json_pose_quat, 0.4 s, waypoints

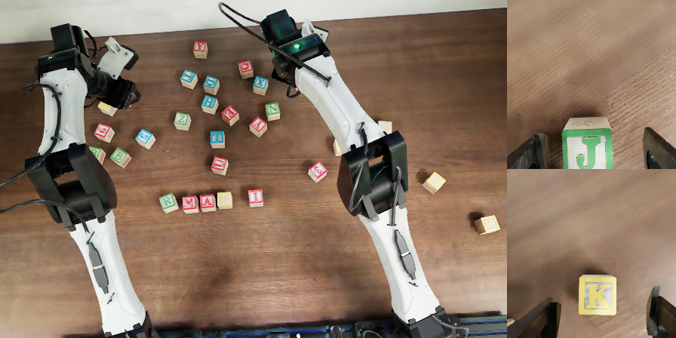R 569 -99 69, 43 -22 -87, -44 -90 1, 59. L 571 326 37, 34 -22 -91, -52 -86 1, 61. Camera 47 15 902, 34 2 -94, -5 -100 -4
{"right": {"position": [0.569, -0.099, 0.069], "rotation": [0.062, 0.943, -0.218, 0.244], "gripper": 0.059}, "left": {"position": [0.571, 0.326, 0.037], "rotation": [0.061, 0.943, -0.261, 0.197], "gripper": 0.061}}

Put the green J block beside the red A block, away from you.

{"left": {"position": [0.573, 0.328, 0.027], "rotation": [0.059, 0.947, -0.250, 0.192], "gripper": 0.059}}
